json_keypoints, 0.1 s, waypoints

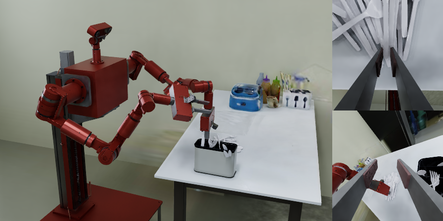R 625 -21 282, 71 64 -28, 41 -71 -58, 40. L 578 159 25, 0 0 -100, 12 -99 0, 14. Base. Camera 1098 -1613 870, -36 87 -34, 92 39 0
{"right": {"points": [539.4, -97.7, 314.9, 612.9, 0.4, 298.9, 637.3, -41.7, 264.4]}, "left": {"points": [578.3, 159.6, 144.9, 579.9, 142.6, 25.0, 576.0, 176.1, 24.9]}, "base": [0.0, 0.0, 0.000]}

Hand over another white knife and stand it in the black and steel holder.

{"right": {"points": [539.5, -97.8, 315.2, 612.9, 0.4, 299.2, 637.3, -41.6, 264.7]}, "left": {"points": [579.1, 159.8, 142.9, 579.8, 143.1, 23.0, 576.1, 175.7, 22.9]}, "base": [-0.1, 0.0, 0.000]}
